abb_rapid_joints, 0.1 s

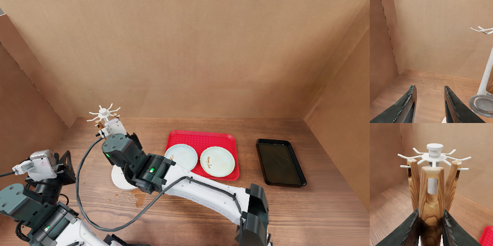R joints 70 112 111 -15 31 6, 286 251 380, 79 57 -22, 59 -80 3, 24. L joints 65 40 42 -5 51 3, 222 413 359, 97 24 -4, 24 -97 0, 33. Camera -54 8 808, 69 2 -72, 2 -100 -1
T_ROB_R: MoveAbsJ [69.6,111.7,111.4,-14.8,31.5,5.8], vmax, fine, tool0;
T_ROB_R: g_MoveTo 24.2;
T_ROB_L: MoveAbsJ [64.7,39.9,41.7,-4.5,50.9,2.5], vmax, fine, tool0;
T_ROB_L: g_MoveTo 33.0;

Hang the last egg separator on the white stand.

T_ROB_R: MoveAbsJ [68.9,112.6,111.6,-14.2,30.6,5.4], vmax, fine, tool0;
T_ROB_R: g_MoveTo 20.8;
T_ROB_L: g_MoveTo 33.2;
